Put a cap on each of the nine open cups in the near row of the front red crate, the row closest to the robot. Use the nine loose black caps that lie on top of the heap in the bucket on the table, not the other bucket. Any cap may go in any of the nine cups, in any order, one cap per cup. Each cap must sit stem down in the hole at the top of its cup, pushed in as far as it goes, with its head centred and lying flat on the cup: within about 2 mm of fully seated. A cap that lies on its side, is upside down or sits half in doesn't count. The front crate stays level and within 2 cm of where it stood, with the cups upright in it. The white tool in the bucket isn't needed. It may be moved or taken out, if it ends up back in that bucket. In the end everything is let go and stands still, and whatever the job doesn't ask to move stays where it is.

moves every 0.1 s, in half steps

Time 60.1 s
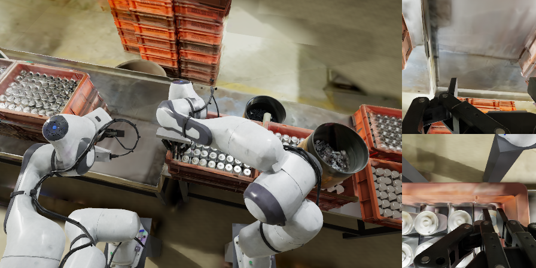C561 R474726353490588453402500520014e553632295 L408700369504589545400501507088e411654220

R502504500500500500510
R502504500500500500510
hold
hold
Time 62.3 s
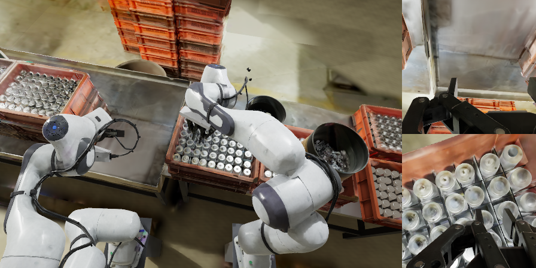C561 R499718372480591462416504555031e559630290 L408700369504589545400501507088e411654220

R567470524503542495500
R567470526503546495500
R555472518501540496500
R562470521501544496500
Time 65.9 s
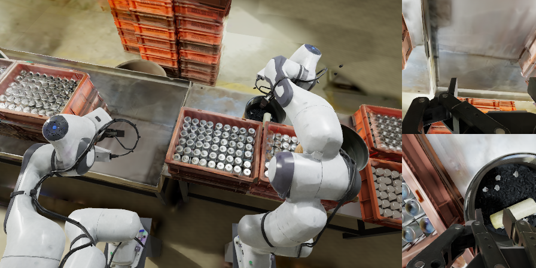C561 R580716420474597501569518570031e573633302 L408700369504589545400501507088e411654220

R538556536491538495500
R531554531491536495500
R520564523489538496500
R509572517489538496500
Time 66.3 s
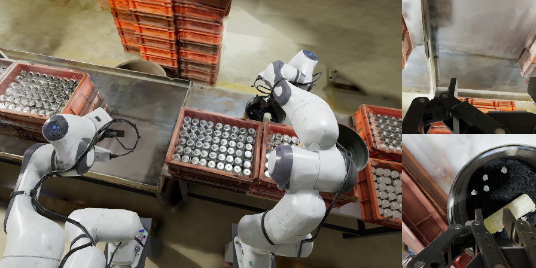C561 R583726425475597502580519556031e575636308 L408700369504589545400501507088e411654220

R500578512489538496500
R493576505491534497500
R488568500493530497500
R488554498494526499500
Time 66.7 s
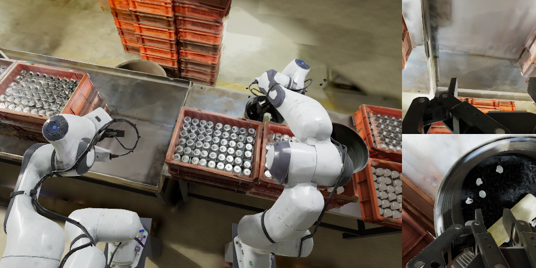C561 R582740426476597503588520543031e575638312 L408700369504589545400501507088e411654220

R489538496494522499500
R491522497496518499500
R492516499498514500500
R494512499498512500500
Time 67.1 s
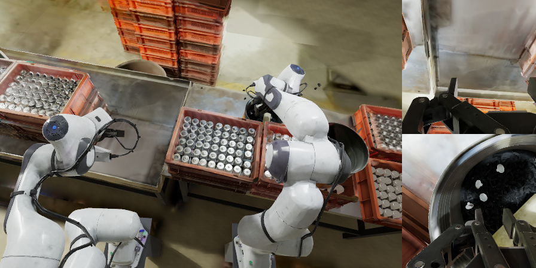C561 R581745426477597503591520537031e575639314 L408700369504589545400501507088e411654220

R494512499498510500500
R492510499498508500500
R492510499498508500500
R490510500498508502500
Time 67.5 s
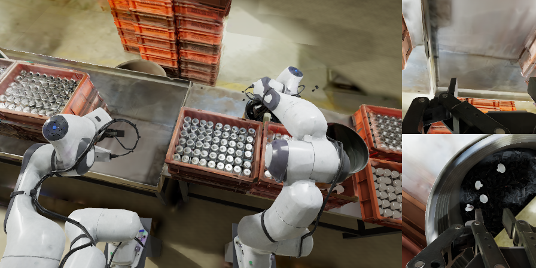C561 R581748426478597503591520535031e575639314 L408700369504589545400501507088e411654220

R492508501498508502500
R494504501498508502500
R494498501498508502500
R494494501498508502500
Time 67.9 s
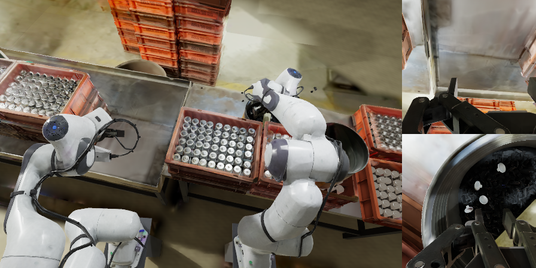C561 R581750426478597503592520534031e575640315 L408700369504589545400501507088e411654220

R492490501498506502500
R492490501498506502500
R494490501498506502500
R494490501498506502500
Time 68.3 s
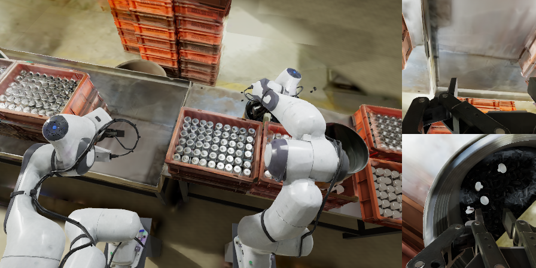C561 R580750426478597503592520533031e575640315 L408700369504589545400501507088e411654220

R496490501
R498490500
R500492500
R500492498
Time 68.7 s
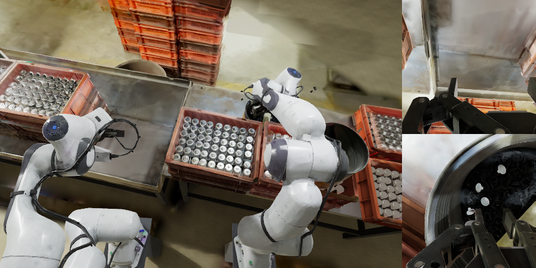C561 R580750427477597504593520531031e574640315 L408700369504589545400501507088e411654220

R499494496
R499496496
hold
hold
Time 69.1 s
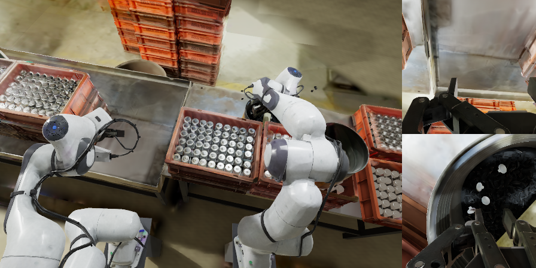C561 R580749426477597503593521531031e574640315 L408700369504589545400501507088e411654220

hold
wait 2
R495524505500500500494
R489542508500500500494
R487556510500500500494
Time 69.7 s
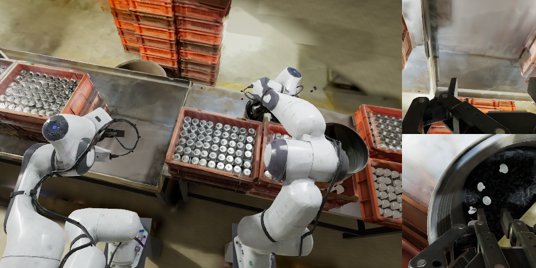C561 R579750426477597503593521531025e574640315 L408700369504589545400501507088e411654220

R488564512
R490564512
R491556509
R493546507
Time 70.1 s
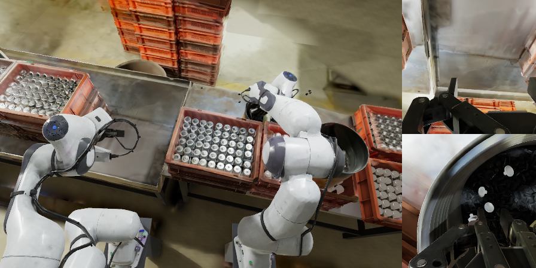C561 R578757427477597502593522531025e574642318 L408700369504589545400501507088e411654220

R495534507
R495528505
R494528503
R494530503
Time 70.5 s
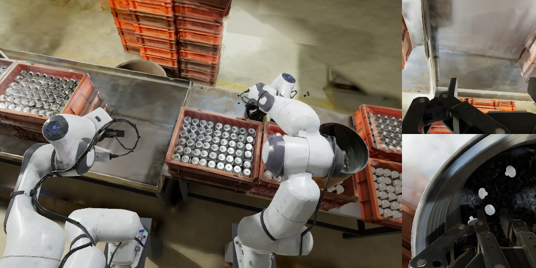C561 R577759426477597502593521531025e574642319 L408700369504589545400501507088e411654220

R494530503
R494530503
R495528505
R495526505
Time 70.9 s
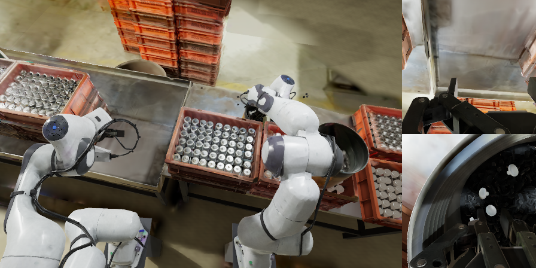C561 R577761426477597502593521530025e574643319 L408700369504589545400501507088e411654220

R495522505
R495520507
R497518507
R497516507
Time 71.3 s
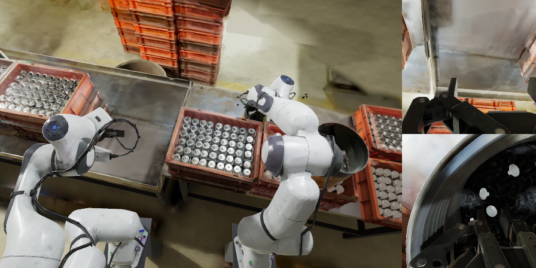C561 R577762426477597502593521530025e574643320 L408700369504589545400501507088e411654220

R497516507
R497516505
R498512502
R500506502
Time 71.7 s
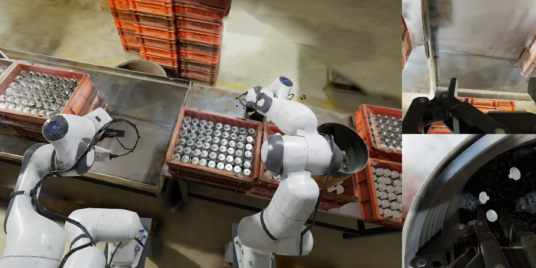C561 R576764427477597503593521530025e574643321 L408700369504589545400501507088e411654220

hold
hold
hold
R502498498500498500476
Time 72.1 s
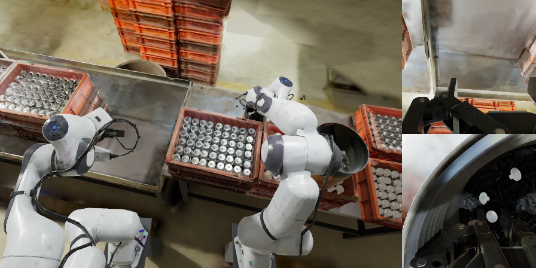C561 R576764427477597503593521531024e574644321 L408700369504589545400501507088e411654220

R502498498500500500476
R502498498500500500477
R502498498500500500487
R500498498500500500487
R500498498500500500487
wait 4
R500488498500498500490
R500478500500496500490
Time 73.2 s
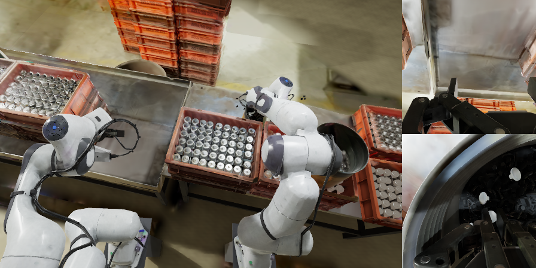C561 R576764427477597503592521532014e574643321 L408700369504589545400501507088e411654220

R504474499500480500490
R506472499500464500490
R510476500498454500490
R514480502498450498490
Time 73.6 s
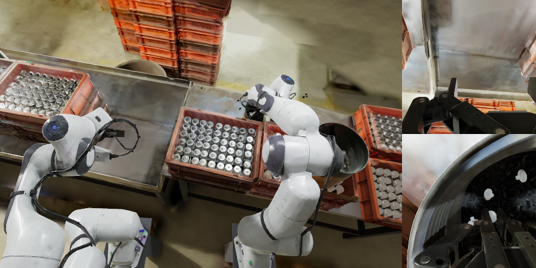C561 R576761426475597501586522547014e575643320 L408700369504589545400501507088e411654220

R517486505497448496490
R519494507497446494490
R520500511497446494490
R522506513497446494490
